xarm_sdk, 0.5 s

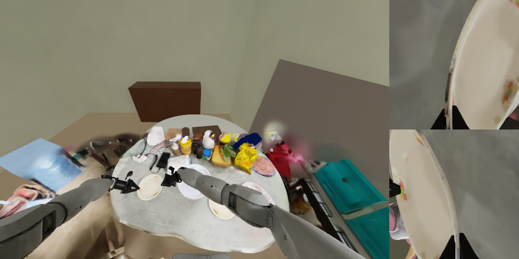R 510 300 48, -6 77 -64, 4 -64 -77, 3. L 481 475 39, 6 -76 -64, 6 -64 77, 4. Base. Camera 155 59 880, 77 1 -64, 1 -100 0
right.set_servo_cartesian([510.0, 300.2, 48.3, -129.8, 0.2, 4.2])
right.set_gripper_position(31)
left.set_servo_cartesian([481.2, 475.0, 38.8, 130.1, 0.3, 4.7])
left.set_gripper_position(42)
base.move(0.0, 0.0, 0.0)

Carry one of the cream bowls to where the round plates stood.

right.set_servo_cartesian([510.6, 297.5, 31.1, -130.9, 0.0, 4.4])
right.set_gripper_position(0)
left.set_servo_cartesian([484.3, 478.2, 26.1, 130.8, 0.2, 4.6])
left.set_gripper_position(0)
